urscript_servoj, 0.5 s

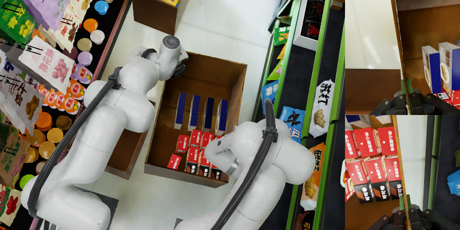R joints -11 46 1 -141 9 187 -22, 399 -298 302, 0 0 -100, 8 -100 0, 5. L joints -8 70 -2 -73 3 144 -15, 696 99 300, 0 0 -100, 8 -100 0, 5. Camera 11 -3 1818, 32 1 -95, 28 -96 8
servoj([-0.1895, 0.8051, 0.0257, -2.4564, 0.1490, 3.2666, -0.3779]) # right
rq_move(240) # right
servoj([-0.1342, 1.2283, -0.0413, -1.2791, 0.0583, 2.5093, -0.2575]) # left
rq_move(240) # left

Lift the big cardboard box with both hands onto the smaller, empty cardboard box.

servoj([-0.1389, 0.4043, -0.0293, -2.6542, 0.1519, 3.0573, -0.3397]) # right
rq_move(255) # right
servoj([-0.1533, 0.9842, -0.0422, -1.4105, 0.0607, 2.3956, -0.2451]) # left
rq_move(255) # left
